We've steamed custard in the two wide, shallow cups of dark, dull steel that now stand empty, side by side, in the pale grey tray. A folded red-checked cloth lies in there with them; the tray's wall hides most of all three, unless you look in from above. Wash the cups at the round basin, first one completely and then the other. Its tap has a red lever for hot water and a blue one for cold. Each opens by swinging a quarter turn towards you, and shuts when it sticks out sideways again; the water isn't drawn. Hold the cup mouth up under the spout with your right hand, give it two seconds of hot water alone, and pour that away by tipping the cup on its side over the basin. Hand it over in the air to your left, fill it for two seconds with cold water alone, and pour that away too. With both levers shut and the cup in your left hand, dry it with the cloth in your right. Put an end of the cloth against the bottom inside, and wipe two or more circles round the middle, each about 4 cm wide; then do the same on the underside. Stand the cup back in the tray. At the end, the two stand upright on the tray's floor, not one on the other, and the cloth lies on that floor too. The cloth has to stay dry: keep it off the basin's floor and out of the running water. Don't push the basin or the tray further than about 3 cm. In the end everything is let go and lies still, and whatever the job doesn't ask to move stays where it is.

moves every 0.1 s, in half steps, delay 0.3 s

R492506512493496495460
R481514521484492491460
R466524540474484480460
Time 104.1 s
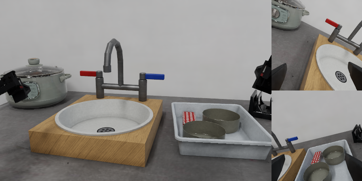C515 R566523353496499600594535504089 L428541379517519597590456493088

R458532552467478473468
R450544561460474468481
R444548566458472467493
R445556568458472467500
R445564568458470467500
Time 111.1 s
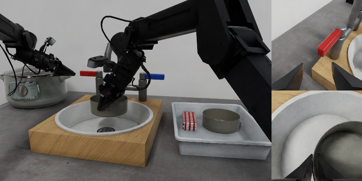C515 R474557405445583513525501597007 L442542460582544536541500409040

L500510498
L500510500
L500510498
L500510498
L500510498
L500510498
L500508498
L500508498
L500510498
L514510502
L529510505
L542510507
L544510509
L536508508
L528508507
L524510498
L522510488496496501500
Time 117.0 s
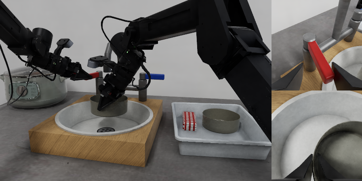C515 R474557406445583513525501597007 L457543448573544552559497419040

L479504532501514504500
L483504533500512502500
L488504535500512502500
L493506532500512502500
L499506529501510504500
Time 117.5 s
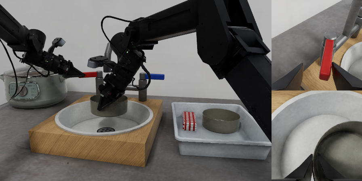C515 R474557406445583513525501597007 L451543456579544543548497413040

R495496493493506507495 L502506522500506502500
R492492487489512516495 L501506518
R484478478481520530495 L500506514
R478460479477526541495 L501506516
R477450482472530548495 L491504508505498505500
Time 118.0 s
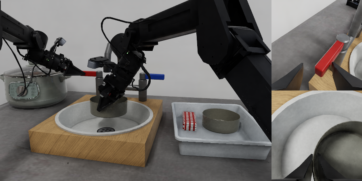C515 R474558405444582512527504596007 L450543462583543535541497409040

R479452483466530551495 L480504501505498505500
R484452491464530551495 L456504491505498505500
R487450494462528551495 L434506483
R492448499462528551495 L442504482
R494446501462526551495 L465500484
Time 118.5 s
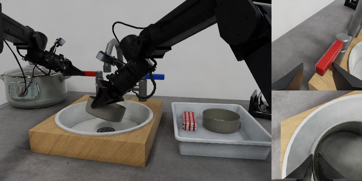C515 R471553400424564510541537583007 L449543462583543535540498408040

R499448504462524549495 L492500487
R501450508464522549495 L503498491
R504452510465522547495 L503498495
R506454511465520547495 L504498497
R510454512465520547495 L504498497
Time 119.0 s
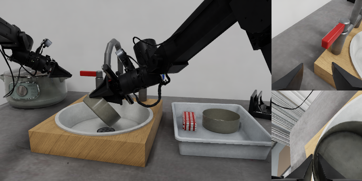C515 R470546399407535513536575555007 L438544460582545536541499409040

R513458514465518547495 L504498497
R515468516463518547495
R517472517459520548495
R520474519461520545495
R520474519463520545495
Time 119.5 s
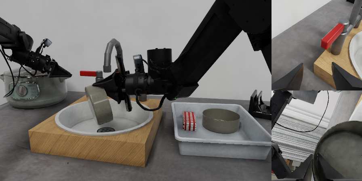C515 R472539401403506521512596526007 L439544460582544536541499409040

R517480515472516537495
R514484512476514528495
R507488507487508517495
R503492504495504509495
R500496502
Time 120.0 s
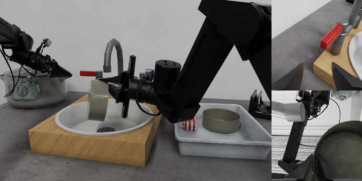C515 R475536404408485535483599498007 L439543460582544536541499409040

R500496502
R500494502
R500494502
R501494504
R500496502
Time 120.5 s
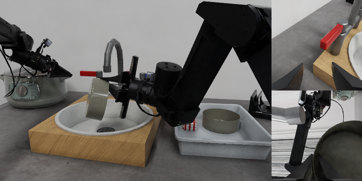C515 R476535405409482537479597494007 L439543460582544536540499409040

hold
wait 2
R503498495508500490495
R506496489515498481495
R510494476527494467495 L508494476498504502489
R515492469536492459495 L516488453499508506489
